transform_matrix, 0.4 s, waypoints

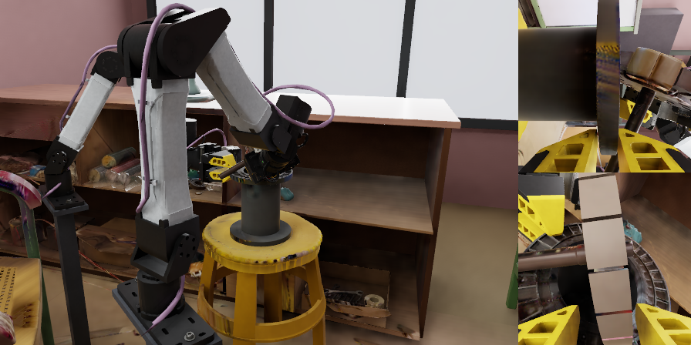R 354 -106 187, 42 79 -44, 90 -28 34, 39. L 334 4 157, 27 -96 -4, 2 -4 100, 13. Camera -211 -828 453, 58 76 -29, 80 -60 0
right matrix: -0.148 0.896 0.418 0.354 0.541 -0.281 0.793 -0.106 0.828 0.344 -0.443 0.187; gripper: 0.039
left matrix: 0.963 0.020 0.270 0.334 0.271 -0.036 -0.962 0.004 -0.010 0.999 -0.040 0.157; gripper: 0.013

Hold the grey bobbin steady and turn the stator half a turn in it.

right matrix: -0.361 0.880 0.308 0.355 0.235 -0.234 0.943 -0.094 0.902 0.413 -0.122 0.211; gripper: 0.040
left matrix: 0.963 0.021 0.268 0.334 0.269 -0.036 -0.963 0.004 -0.010 0.999 -0.040 0.157; gripper: 0.000
